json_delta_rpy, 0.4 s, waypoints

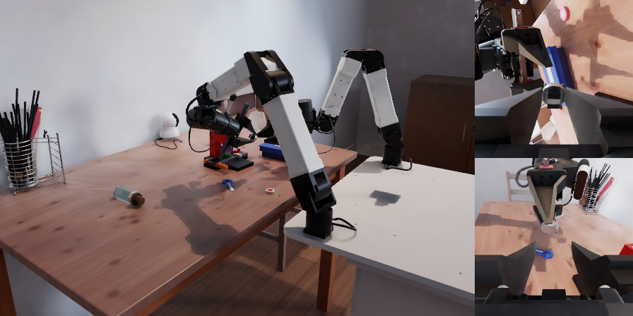R 331 23 127, 41 90 -12, 91 -40 12, 47. L 341 73 140, -25 -85 -46, 27 39 -88, 24. Camera -343 1109 502, 55 -77 -33, -81 -58 1

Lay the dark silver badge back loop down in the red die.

{"right": {"position": {"x": 1.1, "y": 8.1, "z": -0.5}, "rotation": {"roll": -0.2, "pitch": 0.6, "yaw": -0.2}, "grip": 0.54}, "left": {"position": {"x": 3.6, "y": -2.7, "z": 3.3}, "rotation": {"roll": -3.5, "pitch": 0.4, "yaw": 0.9}, "grip": 0.00}}
